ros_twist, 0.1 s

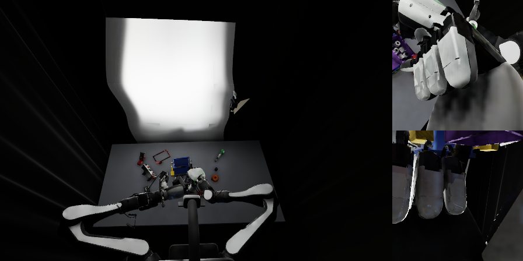R 388 4 99, -4 69 -73, -100 -9 -3, 56, tips 29 116 76, 32 35 83, 25 75 10, 40 75 -2, 55 74 -17. L 373 66 221, 61 -8 -79, -11 -99 2, 90, tips 27 -133 72, 31 -16 78, 16 -73 11, 30 -72 -4, 44 -72 -18. Camera -43 -9 1192, 62 -3 -79, -2 -100 3

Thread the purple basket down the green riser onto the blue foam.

right_twist: {linear: {x: 0.009, y: 0.006, z: 0.019}, angular: {x: 0.04, y: -0.05, z: -0.01}}
right_gripper: {position: 0.012}
right_thumb: {thumb_x: 0.000, thumb_y: 0.000, thumb_z: 0.000}
right_index: {index_x: 0.000, index_y: 0.000, index_z: 0.000}
right_middle: {middle_x: 0.000, middle_y: 0.000, middle_z: 0.000}
right_ring: {ring_x: 0.000, ring_y: 0.000, ring_z: 0.000}
right_little: {little_x: 0.000, little_y: 0.000, little_z: 0.000}
left_twist: {linear: {x: 0.000, y: 0.000, z: 0.000}, angular: {x: 0.00, y: 0.00, z: 0.00}}
left_gripper: {position: 0.095}
left_thumb: {thumb_x: 0.000, thumb_y: 0.000, thumb_z: 0.000}
left_index: {index_x: 0.000, index_y: 0.000, index_z: 0.000}
left_middle: {middle_x: 0.000, middle_y: 0.000, middle_z: 0.000}
left_ring: {ring_x: 0.000, ring_y: 0.000, ring_z: 0.000}
left_little: {little_x: 0.000, little_y: 0.000, little_z: 0.000}
